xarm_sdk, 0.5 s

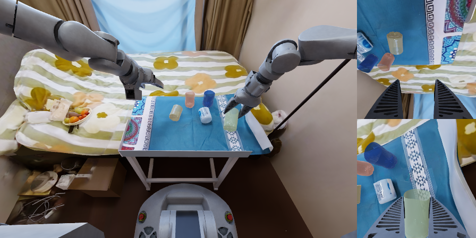R 538 -235 93, 17 16 -97, -24 -95 -20, 62. L 622 159 201, 62 -19 -76, 16 98 -11, 86. Base. Head 0 51. Camera 47 25 631, 65 1 -76, 1 -100 -1
right.set_servo_cartesian([537.5, -235.0, 93.4, -168.2, -7.3, -15.4])
right.set_gripper_position(440)
left.set_servo_cartesian([622.0, 158.5, 201.1, -171.8, 39.8, 175.8])
left.set_gripper_position(609)
base.move(0.0, 0.0, 0.0)
head.move(0.0, 50.6)

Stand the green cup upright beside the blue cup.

right.set_servo_cartesian([588.5, -239.5, 139.8, -165.3, -28.6, -13.8])
right.set_gripper_position(409)
left.set_servo_cartesian([622.1, 158.5, 201.1, -171.7, 39.9, 175.9])
left.set_gripper_position(620)
base.move(-0.1, 0.0, 0.0)
head.move(0.0, 50.5)
